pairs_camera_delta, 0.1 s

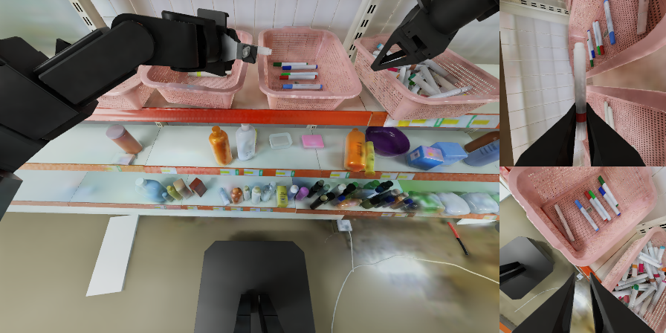R 264 -212 317, -18 7 98, 64 -75 17, 21. L -34 -291 381, 49 -52 70, -13 75 65, 14. Base. Camera 338, 0 -50 -87

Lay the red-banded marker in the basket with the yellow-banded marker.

R: position x=+18 y=+2 z=+0 rotation rx=-2.1 ry=-0.2 rz=+4.1 grip=+1 | L: position x=-24 y=-4 z=+11 rotation rx=-5.8 ry=-0.9 rz=-0.7 grip=-14 | base forward=+0 left=+0 turn_left=+0.0
